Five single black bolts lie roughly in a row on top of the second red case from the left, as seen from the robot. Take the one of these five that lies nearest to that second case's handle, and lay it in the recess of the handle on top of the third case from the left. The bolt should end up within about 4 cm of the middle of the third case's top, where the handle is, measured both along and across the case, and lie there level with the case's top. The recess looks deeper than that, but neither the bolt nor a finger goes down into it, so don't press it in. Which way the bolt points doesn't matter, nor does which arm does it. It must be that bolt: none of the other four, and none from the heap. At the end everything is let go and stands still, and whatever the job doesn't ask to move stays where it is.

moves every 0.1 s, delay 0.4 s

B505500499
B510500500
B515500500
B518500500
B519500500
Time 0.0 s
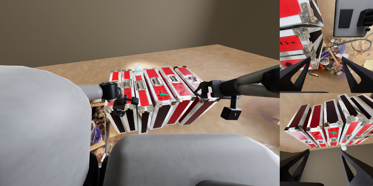C545 R575570319496582557400495500089e613563230 L467615322501600502501502400089e411529268

B519500500
B520500500
B520500500
B520500500
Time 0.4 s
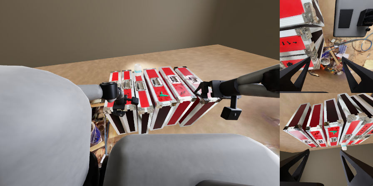C546 R581572317496582557400495500089e619565228 L473616321501600502500502400090e417531267

B520500500
B519500500
B519500500
B519500500
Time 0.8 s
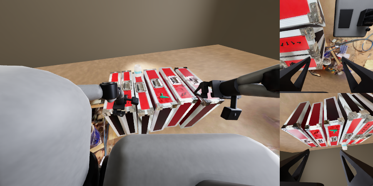C544 R578569321496582557400495499089e617562231 L470614324501600502501502400090e415528269

B519500500
B520500500
B520500500
B520500500
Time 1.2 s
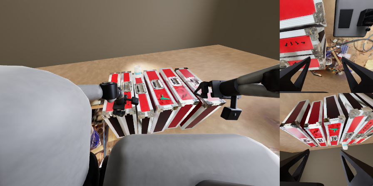C546 R579571318496582557400495500089e617564229 L471615323501600502500502400090e415530268

B519500500
B519500500
B519500500
B519500500
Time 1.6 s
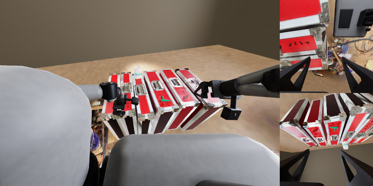C545 R580571320495582557400495499089e619564231 L472616323501600502502502400090e417530268

B520500500
B520500500
B520500500
B520500500
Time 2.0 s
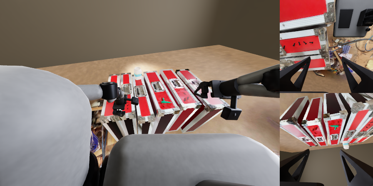C545 R580570314497582557400495501089e618564224 L473615319501600502499502400090e416529266

B514500500
B509500500
hold
hold
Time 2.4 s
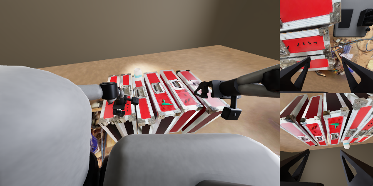C545 R575566314496582557400495501089e613559224 L468611318501600502500502400090e411525264

hold
hold
L499503513500504500486
L498505525500508500486
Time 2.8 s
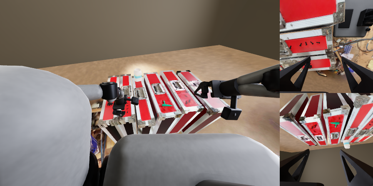C545 R578570317497582557400495501089e616564227 L471615322501600502499502400090e414530269

L495507544500513501479
L497507553499517501488
L497509561500518501480
L498511561500519500487
L499514554499517500479
L499518545498515501487
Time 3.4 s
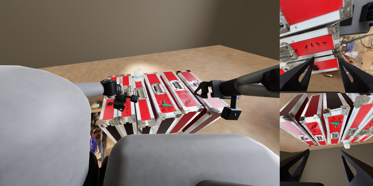C545 R578570317497582557400495501089e616564227 L469618333501600500486501401064e416532273

L502520534498513500482
L503519528499512500490
L502516519499507500495
L502515512499503500500
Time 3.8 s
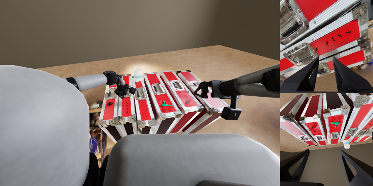C545 R578570317497582557400495501089e616564227 L467621358500600502462502407036e422539284

L502510505
L501505501
hold
hold
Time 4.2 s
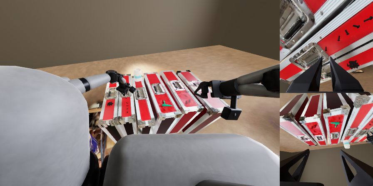C545 R578570317497582557400495501089e616564227 L467627369500600501451501413021e428546291

hold
hold
hold
hold
hold
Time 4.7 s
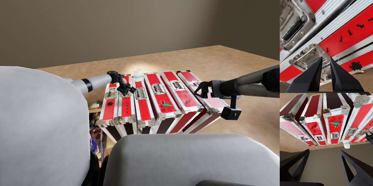C545 R578570317497582557400495501089e616564227 L467629370500600501450501413021e429548292

hold
L501507498
L501515496500499500500
L502519496
L501519497
L500514499
L500510500
L501507501
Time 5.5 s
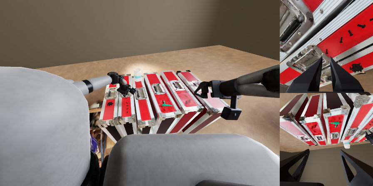C545 R578570317497582557400495501089e616564227 L467632369500600500450500414021e429549292

L501506501
L501504501501499500479
L501502501501499500479
L501501501501500500492
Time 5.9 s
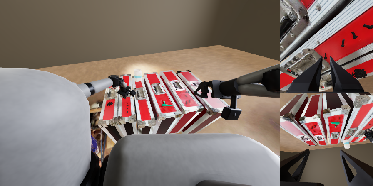C545 R578570317497582557400495501089e616564227 L467636368500600500450500413021e430551292

L501501501501499500494
L501501501501499500494
L501501501501499499494
L501496501
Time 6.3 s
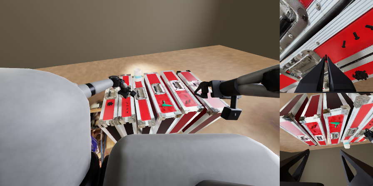C545 R578570317497582557400495501089e616564227 L467638368500600500450499413007e431552292

L501491500
L503484502
L505480503
L507480505
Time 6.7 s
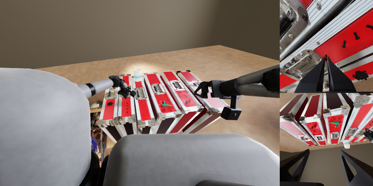C545 R578570317497582557400495501089e616564227 L467638368500600500451500413007e431552292

L509482505
L507490503
L504494502
L503497500
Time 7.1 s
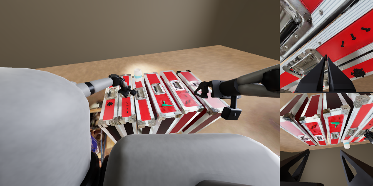C545 R578570317497582557400495501089e616564227 L469634369501600500451500413007e430551292

L503497500
L503497501
L502497501
L502498500
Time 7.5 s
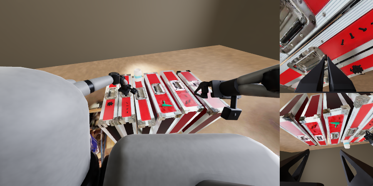C545 R578570317497582557400495501089e616564227 L469631369500600500451500413007e431549293

L502497500
L502497501
L503497501
L502497500
L502497500
L502497501
L511498505500497500494
L520499510500493500494
L536496518500490500494
L544494523501487500494
L551492525501486499494
L553491525501486499494
L546497522501488500494
L541502519501489500494
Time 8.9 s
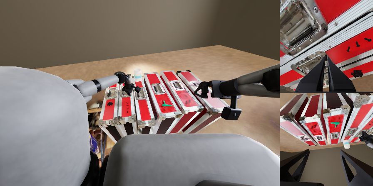C545 R578570317497582557400495501089e616564227 L478631373499600499461498408007e437552297

L529511512500493499494
L520516508500497499494
L511517504
L504517501
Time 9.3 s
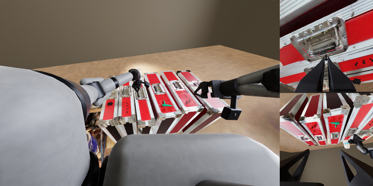C545 R578570317497582557400495501089e616564227 L495630383500600499479499402007e454556305

L502509501
L500504502
L503501503
L502500503
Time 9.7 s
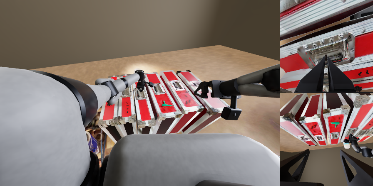C545 R578570317497582557400495501089e616564227 L502634386500600499483499401007e464557308

hold
hold
hold
L500499502502500500516
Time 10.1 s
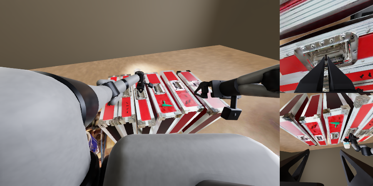C545 R578570317497582557400495501089e616564227 L502637386500600499484499401007e465558308

L500500501501500500516
L500499500500499500517
L501498500500500500506
L500493500500500500505
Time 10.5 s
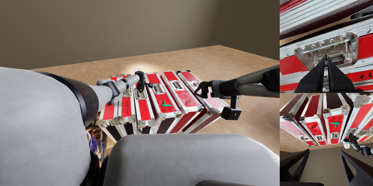C545 R578570317497582557400495501089e616564227 L502637386500600499484499401008e466558308

L500489500
L501477496500499500505
L499466493
L499461489501500500505
